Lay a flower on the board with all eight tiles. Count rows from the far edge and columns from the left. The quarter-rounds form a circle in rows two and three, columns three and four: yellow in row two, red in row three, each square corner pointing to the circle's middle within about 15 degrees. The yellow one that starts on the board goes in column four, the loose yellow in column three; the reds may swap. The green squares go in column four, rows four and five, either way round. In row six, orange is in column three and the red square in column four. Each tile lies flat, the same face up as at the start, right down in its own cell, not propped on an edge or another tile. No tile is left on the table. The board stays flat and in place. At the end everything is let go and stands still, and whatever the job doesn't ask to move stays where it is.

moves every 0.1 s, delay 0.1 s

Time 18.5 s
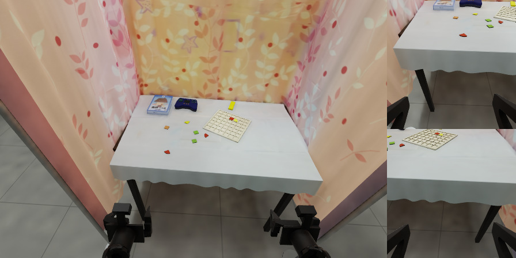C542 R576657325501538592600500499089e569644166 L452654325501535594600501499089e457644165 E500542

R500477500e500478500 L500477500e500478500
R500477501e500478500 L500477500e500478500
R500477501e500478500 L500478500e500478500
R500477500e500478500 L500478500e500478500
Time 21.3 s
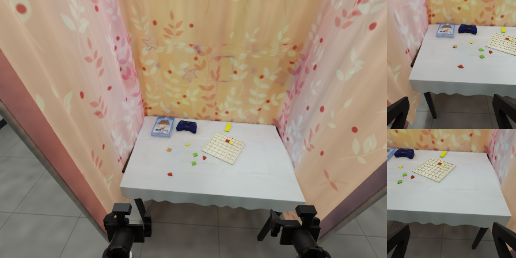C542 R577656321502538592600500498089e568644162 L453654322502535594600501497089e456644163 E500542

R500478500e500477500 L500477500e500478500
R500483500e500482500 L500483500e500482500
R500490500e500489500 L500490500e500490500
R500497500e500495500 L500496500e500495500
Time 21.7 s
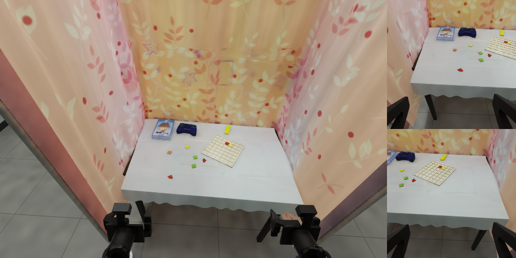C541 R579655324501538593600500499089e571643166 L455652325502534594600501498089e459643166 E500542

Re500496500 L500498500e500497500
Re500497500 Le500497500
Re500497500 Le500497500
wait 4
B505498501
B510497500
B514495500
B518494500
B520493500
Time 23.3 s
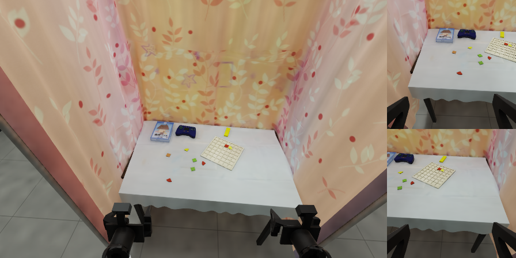C542 R580657323501538593600500499089e571645165 L456654324501534594600501498089e460645164 E500542

B520492500
B520492500
B520493500
B521493500
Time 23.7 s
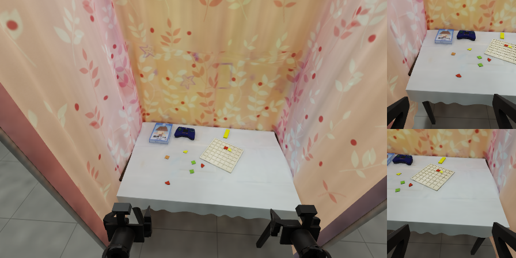C542 R579655324501538593600500499089e571643165 L455653324501534594600501498089e459643165 E500542

B521493500
B521492500
B521492500
B520492500
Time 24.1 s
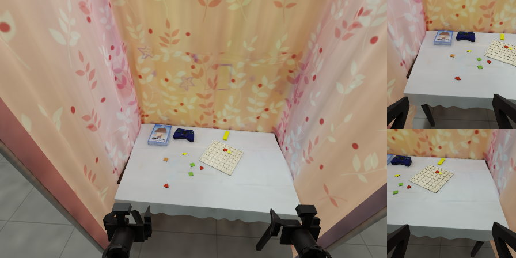C542 R573659325502538593600500498089e564647166 L450657326502534594600501497089e452647167 E500542

B520492500
B520492500
B521492500
B521492500
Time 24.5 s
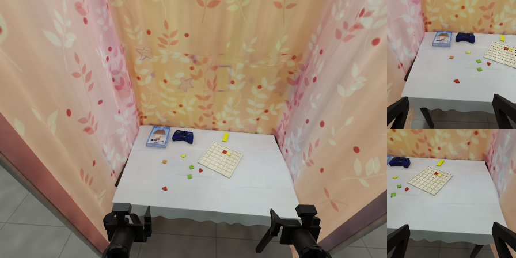C542 R578655327502538593600500498089e569643169 L454652328502534594600501498089e458643169 E500542

B521492500
B521492500
B520493500
B520493500
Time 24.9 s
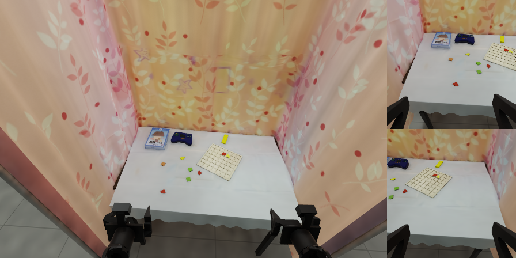C543 R578657323501538593600500499089e569646165 L454655324502534594600501498089e458645164 E500542

B520493500
B520492500
B521492500
B521492500
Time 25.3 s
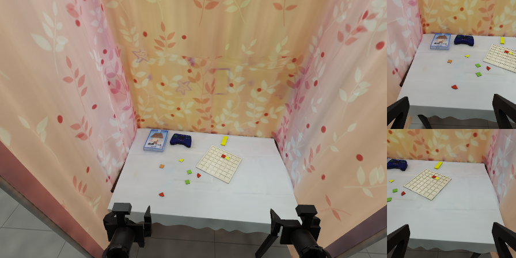C542 R577655323502538593600500498089e567644165 L453653325502534594600501497089e456643165 E500542

B521492500
B521492500
B520492500
B520492500
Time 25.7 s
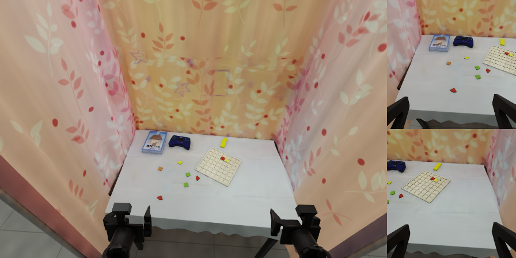C542 R576657327501538593600500499089e568645168 L452654327502534594600501498089e456645168 E500542

B520492500
B521492500
B521493500
B521493500
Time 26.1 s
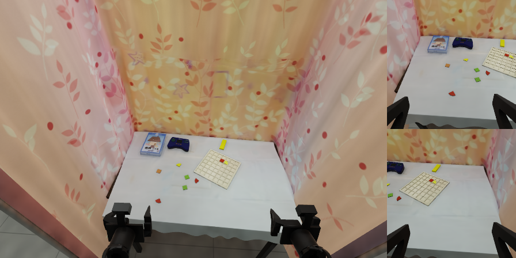C542 R579658323501538593600500499089e570646165 L455655324502534594600501498089e459646164 E500542

B521493500
B520492500
B520492500
B520492500
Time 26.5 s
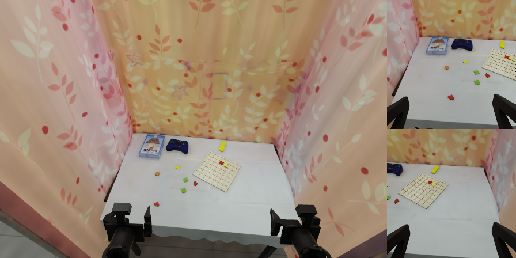C542 R579657324501538593600500499089e570646166 L455655325502534594600501498089e459645166 E500542

B521492500
B521492501
B521492500
B521492500
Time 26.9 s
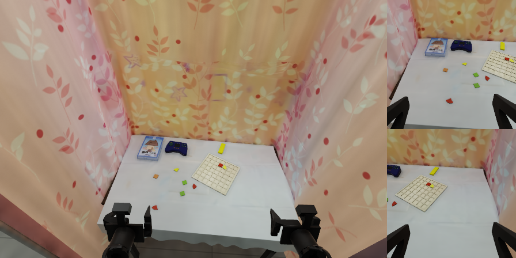C542 R575658321501538593600500499089e567646163 L451655322501534594600501498089e455645162 E500542

B520492500
B520492500
B520493500
B520493500
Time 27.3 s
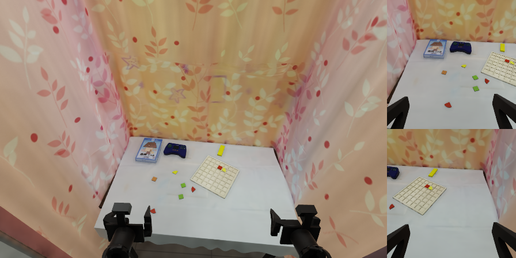C542 R577656324500538593600500500089e570644165 L453653323501534594600501499089e458644164 E500542

B521493500
B521492500
B521492500
B521492500
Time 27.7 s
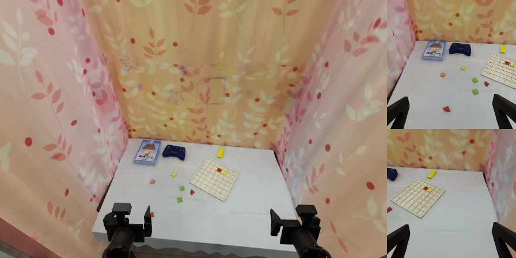C542 R576656325501538593600500499089e568645167 L452654326501534594600501498089e457644166 E500542

B520492500
B520492500
B520492500
B521492500
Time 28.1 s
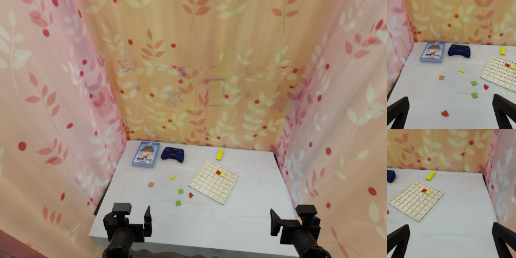C541 R574656326503538593600500497089e564644168 L451653329503534594600501497089e452644169 E500542

B521492500
B521492500
B521492500
B520493500
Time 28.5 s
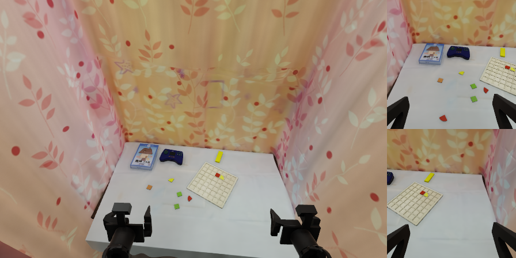C542 R580653326502538593600500498089e571642167 L457651327502534594600501497089e459641168 E500542

B520493500
B520493500
B520492500
B521492500
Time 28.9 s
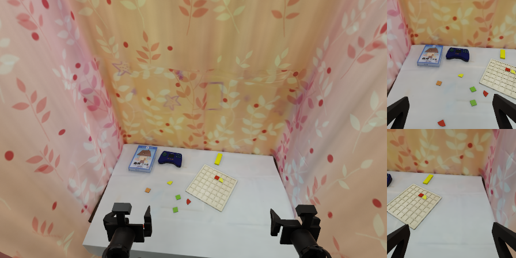C542 R576655325501538593600500499089e568644166 L452653325501534594600501498089e456643166 E500542

B521492500
B521492500
B521492500
B521492500
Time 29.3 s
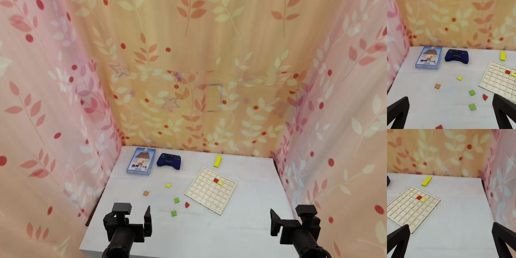C543 R577659322502538593600500498089e567647164 L453656324502534594600501497089e456647165 E500542

B520492500
B520492500
B520493500
B520493500
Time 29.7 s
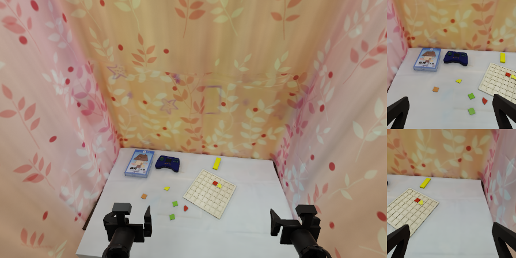C542 R578656324501538593600500499089e570645166 L454654325501534594600501498089e458644165 E500542

B521493500
B521492500
B521492500
B521492500
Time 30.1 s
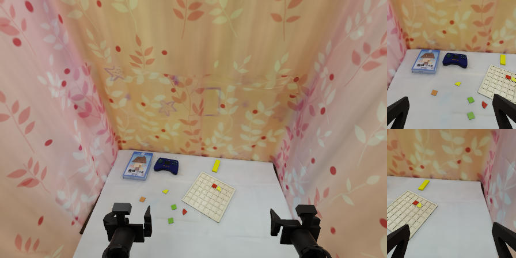C543 R578659323502538593600500498089e569648164 L454657324502534594600501498089e458647164 E500542

B520492500
B520492500
B520492500
B521492500
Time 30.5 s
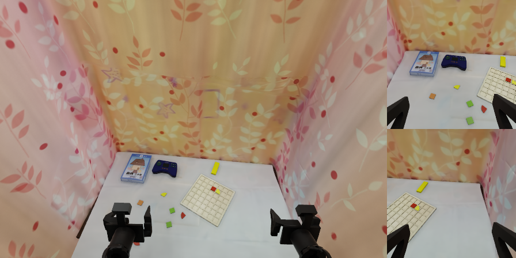C542 R577657322502538593600500498089e567645163 L453654323502534594600501497089e456645164 E500542

B521492500
B521492500
B521492500
B520493500
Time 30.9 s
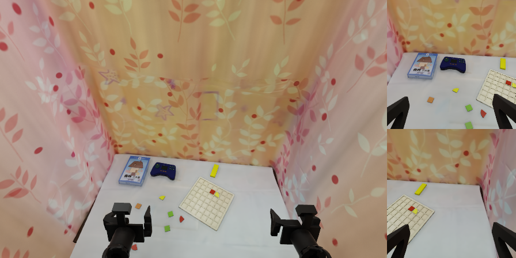C542 R576657323501538593600500499089e569645164 L453654323501534594600501498089e457645163 E500542

B520493500
B520493500
B521492500
B521492500
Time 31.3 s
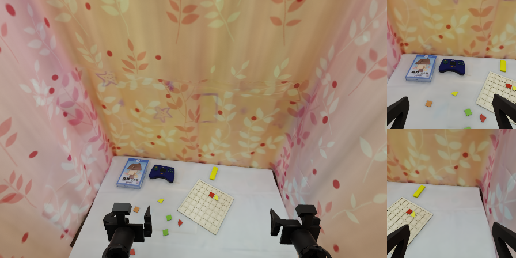C542 R579657325501538593600500499089e571645166 L456654326502534594600501498089e460644166 E500542

B521492500
B521492500
B520492500
B520492500
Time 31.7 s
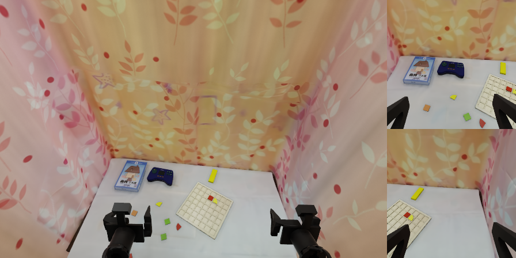C542 R579657323501538593600500499089e571646165 L455655323501534594600501498089e459645164 E500542

B520492500
B521492500
B521492500
B521493500
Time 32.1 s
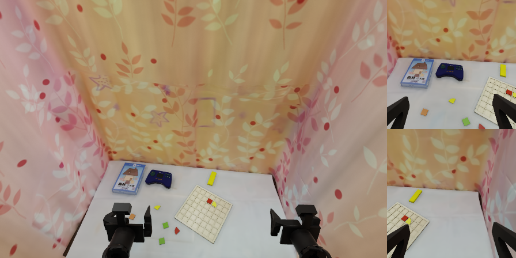C542 R581655323502538593600500498089e572643164 L457652324502534594600501497089e460643165 E500542

B521493500
B520493500
B520492500
B520492500
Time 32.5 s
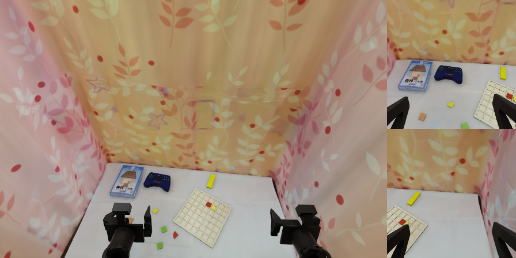C542 R577656324501538593600500499089e570644166 L454654325501534594600501498089e458644165 E500542

B520492500
B521492500
B521492500
B521492500
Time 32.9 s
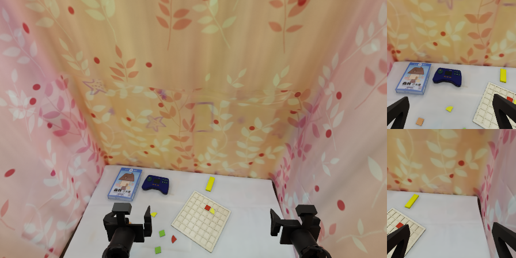C542 R577655327502538593600500498089e566643168 L453652329503534594600501497089e455642169 E500542

B521492500
B521492500
B520492500
B520492500
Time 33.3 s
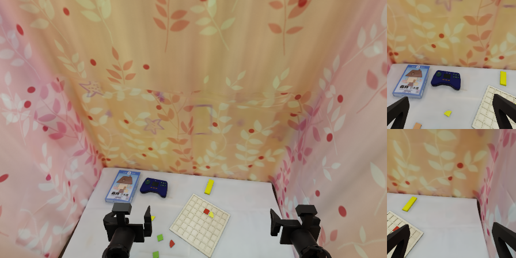C542 R579657324502538593600500498089e570646165 L455655325502534594600501498089e458645165 E500542

B520493500
B516494500
B511496500
B507497500
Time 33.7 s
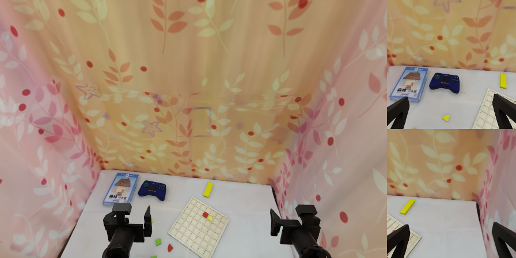C542 R577655324502538593600500498089e568644165 L454653325502534594600501498089e457643165 E500542

hold
hold
hold
hold
E500659
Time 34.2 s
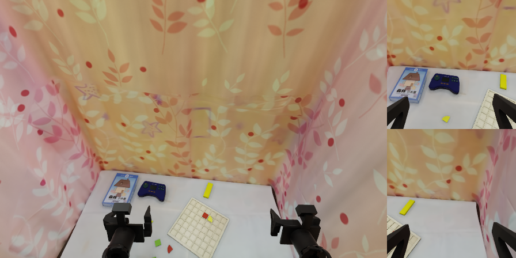C541 R578654324502538593600500498089e568642166 L454652326502534594600501497089e457642166 E500546

E499659
E500617
E500543
hold
